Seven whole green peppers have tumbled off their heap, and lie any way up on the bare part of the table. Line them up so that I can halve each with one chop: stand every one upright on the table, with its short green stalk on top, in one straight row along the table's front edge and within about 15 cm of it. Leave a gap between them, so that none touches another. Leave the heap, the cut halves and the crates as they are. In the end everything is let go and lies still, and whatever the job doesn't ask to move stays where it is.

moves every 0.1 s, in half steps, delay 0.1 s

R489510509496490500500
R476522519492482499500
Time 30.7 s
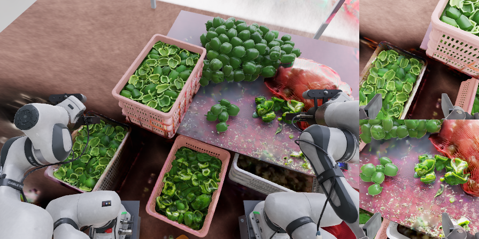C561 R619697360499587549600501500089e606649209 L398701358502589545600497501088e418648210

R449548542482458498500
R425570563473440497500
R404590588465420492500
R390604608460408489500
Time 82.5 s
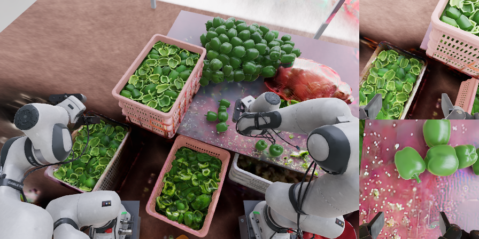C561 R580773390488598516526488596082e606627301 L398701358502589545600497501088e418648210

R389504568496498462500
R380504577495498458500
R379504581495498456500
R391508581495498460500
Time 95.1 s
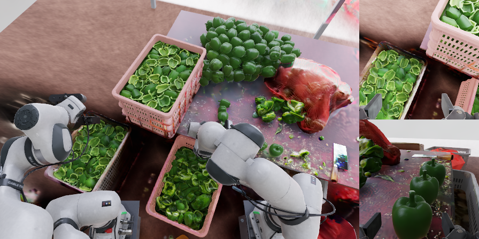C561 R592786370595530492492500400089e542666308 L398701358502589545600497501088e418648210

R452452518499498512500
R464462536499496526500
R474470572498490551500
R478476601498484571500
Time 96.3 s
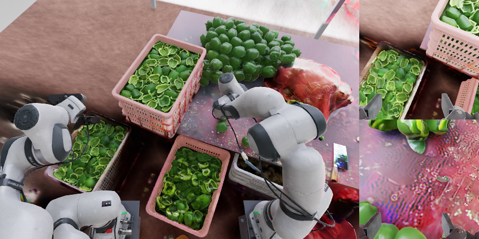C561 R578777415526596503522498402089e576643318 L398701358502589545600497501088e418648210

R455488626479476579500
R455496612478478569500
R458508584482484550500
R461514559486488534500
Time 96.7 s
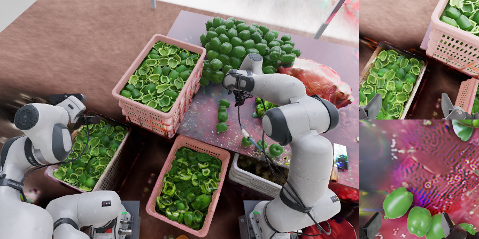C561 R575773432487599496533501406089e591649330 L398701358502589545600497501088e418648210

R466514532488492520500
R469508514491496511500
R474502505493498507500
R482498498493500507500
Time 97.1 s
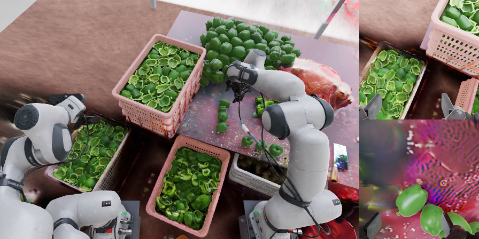C561 R572776439478597493538502407089e594656336 L398701358502589545600497501088e418648210

R489496495493500505500
R493496493493502505500
R496498496495502505500
hold
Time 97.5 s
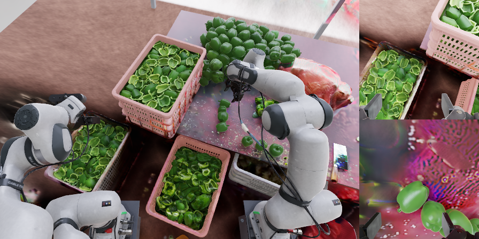C561 R571775438476597491538500408089e595657337 L398701358502589545600497501088e418648210

hold
hold
hold
hold
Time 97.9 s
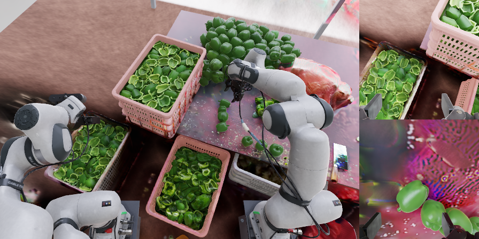C561 R571775438475596490538500407089e595657337 L398701358502589545600497501088e418648210

hold
hold
hold
hold
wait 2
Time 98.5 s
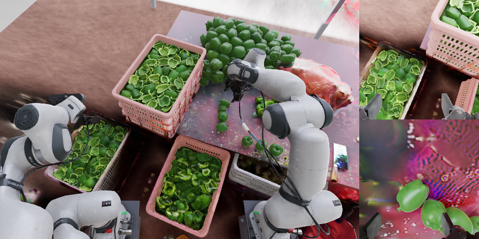C561 R570775438475596490537500407089e595658337 L398701358502589545600497501088e418648210

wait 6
R499498494502494500500
R499498492502490504500
R497498476506470513500
R495496460507452523500
R495496438506434538500
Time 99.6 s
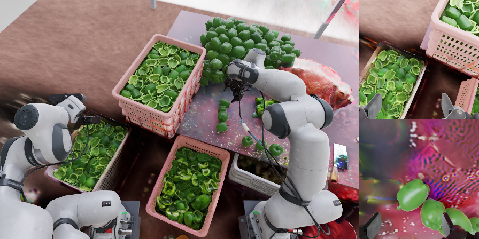C561 R570775438474596489543502410089e596658338 L398701358502589545600497501088e418648210

R497492424503422546500
R498486416498416551500
R496484414494414553500
R491486421488414552500
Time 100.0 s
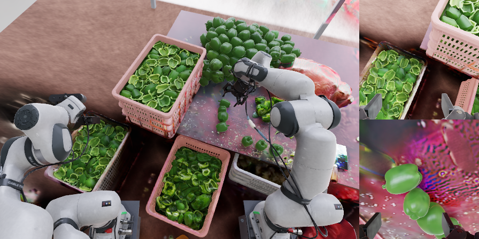C561 R569774425460587473575515435089e603659339 L398701358502589545600497501088e418648210

R486492431486416550500
R490502447483426540500
R495512458484434532500
R499516478486450522500
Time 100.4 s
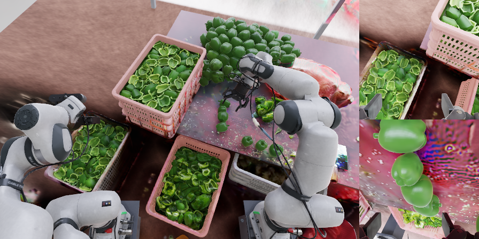C561 R567771414456575451588527461089e607664342 L398701358502589545600497501088e418648210

R503516492492464515500
R506514503497478508500
R509510509500486504500
R511508509502490502500
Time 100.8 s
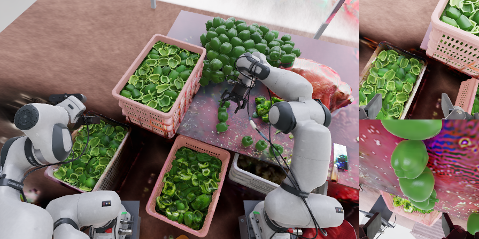C561 R566772411459569440591532474089e607673346 L398701358502589545600497501088e418648210

R511506507502492502500
R509506505502494502500
R509508505502494500500
R506508503
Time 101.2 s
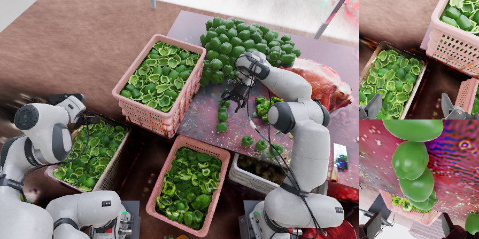C561 R567772412460569440591533476089e607675347 L398701358502589545600497501088e418648210

R504506502
R502504502
hold
hold
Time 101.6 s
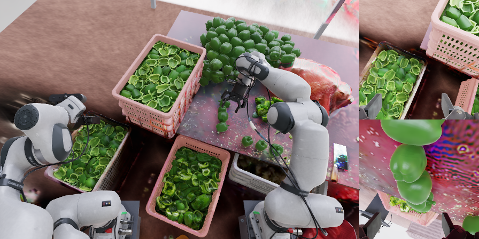C561 R567773412461569439592533478089e607676347 L398701358502589545600497501088e418648210

hold
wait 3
R495510495
R489522491498500496500
R478546484495502495500
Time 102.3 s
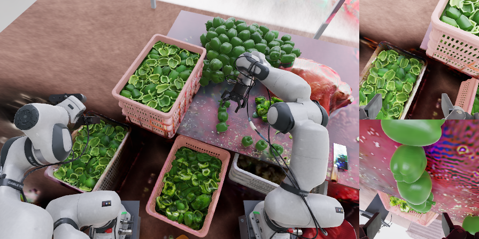C561 R567773412461569439592533478089e607677347 L398701358502589545600497501088e418648210

R470568481493502491500
R466582482495502491500
R464590488497504490500
R471576495501504492500
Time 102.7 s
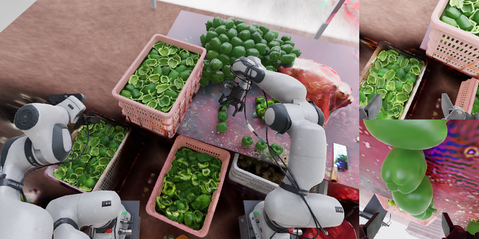C561 R564781409462567436592531477089e606680348 L398701358502589545600497501088e418648210

R478560503501504492500
R489538507503504494500
R493522511503504494500
R495512513503504494500
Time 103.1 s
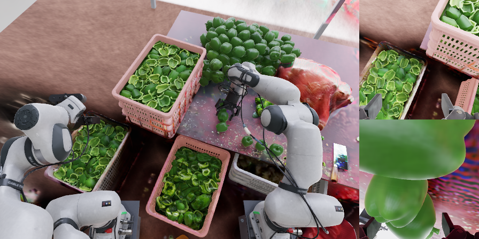C561 R561789407463567435593530477089e604684350 L398701358502589545600497501088e418648210

R497508512503504494500
R497508510503504494500
R497510508503504494500
R497510506501504494460
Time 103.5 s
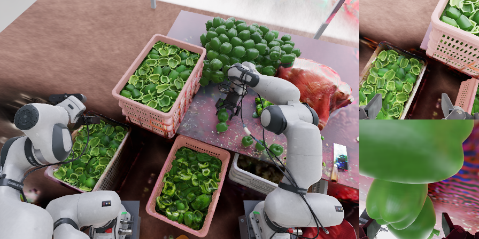C561 R561790408462568437593530477089e604685350 L398701358502589545600497501088e418648210

R498508502502502496460
R500506500502500498460
R502504500500500498460
R504502498500500500460
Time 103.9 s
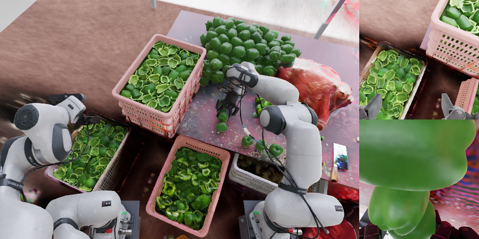C561 R560790408463569437593528476064e603685350 L398701358502589545600497501088e418648210

R502502498500500500460
R502488498500500500460
R502476498500500500460
R500448498504496500490
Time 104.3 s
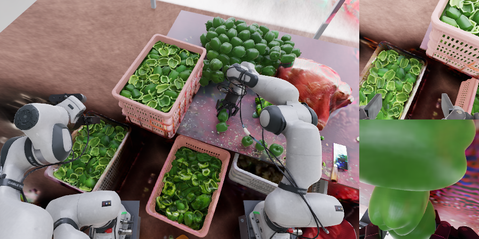C561 R560790408463569437593528476063e603684350 L398701358502589545600497501088e418648210

R496420496508490499490
R479402492526472499490
R466396482540456497490
R446416472559436501490
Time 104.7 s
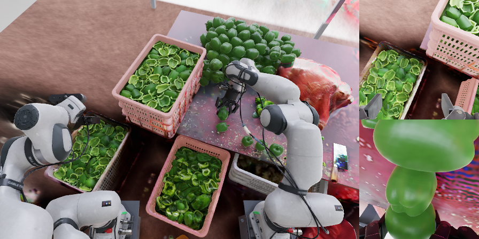C561 R559783411469575442595529486063e600676347 L398701358502589545600497501088e418648210

R435438459571422504490
R432466450578414511490
R437486441579412517490
R444496436577412525490
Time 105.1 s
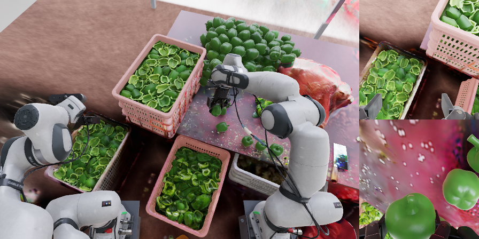C561 R544778413484593467590528534063e594658337 L398701358502589545600497501088e418648210

R452500437576414531490
R455500441573416540490
R455496445570418546490
R452494449563422555490
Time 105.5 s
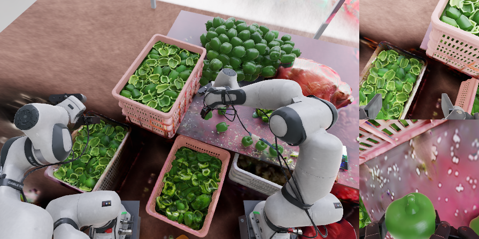C561 R534781409475597493566522572063e595648330 L398701358502589545600497501088e418648210

R448494456560426561490
R442496467552428568490
R431500476547430575490
R420500489536436582490
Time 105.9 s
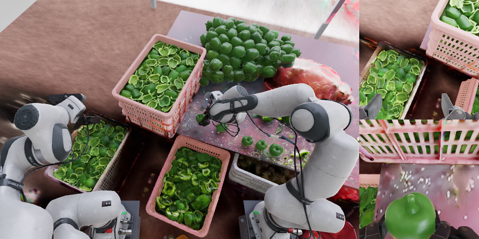C561 R525783399446584503523512597063e615654333 L398701358502589545600497501088e418648210

R412496502529440589490
R413490512522450584490
R418482522515458577490e596704531
R437476528511472557490e552646518
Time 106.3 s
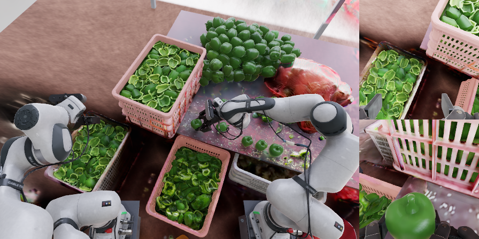C561 R517787395423563491494507600063e636675340 L398701358502589545600497501088e418648210

R453468530509482541490
R469462528507488525490
R482456522506492515490
R492458519507494509490
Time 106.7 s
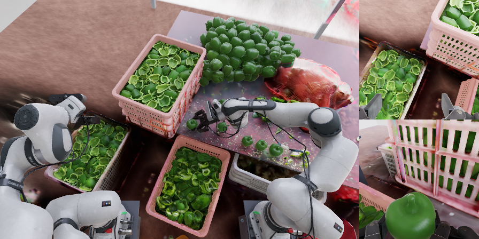C561 R510789396413548486486504599063e641692342 L398701358502589545600497501088e418648210

R496462517507494507490
R497464512507494507490
R501470510505496505490
R505482505
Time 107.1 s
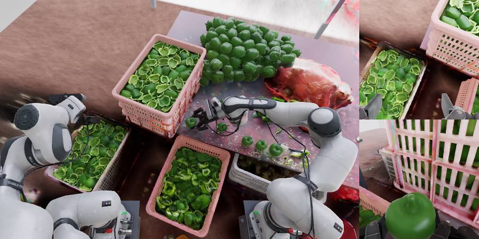C561 R509785398412546485484501599063e641693342 L398701358502589545600497501088e418648210

R506492501
R504500498
hold
R500502496
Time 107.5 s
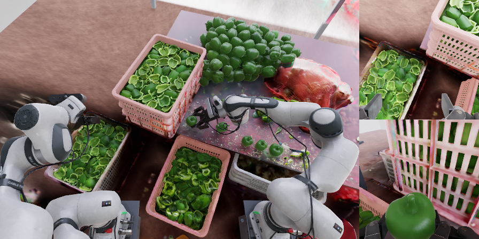C561 R510783399412545485483500599063e642693342 L398701358502589545600497501088e418648210

R500502496
R500502496
R500502496
hold
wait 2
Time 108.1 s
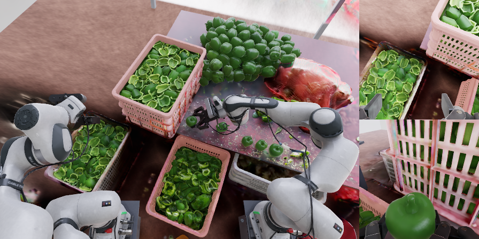C561 R510784398412545484483500598063e642693342 L398701358502589545600497501088e418648210

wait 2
R500506502502500498490
R500512502
R500524502505500495490
R500536502509500493490
R498540502509500493490
R496540502509500493490
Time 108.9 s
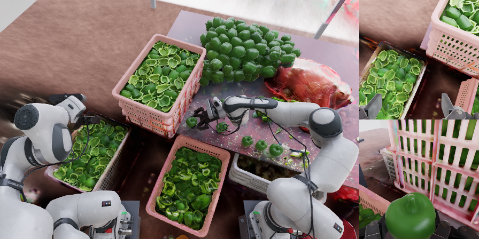C561 R510787398413546485483499598063e642693342 L398701358502589545600497501088e418648210

R496530504507500495490
R496522504506500497490
R497516506
R497512508
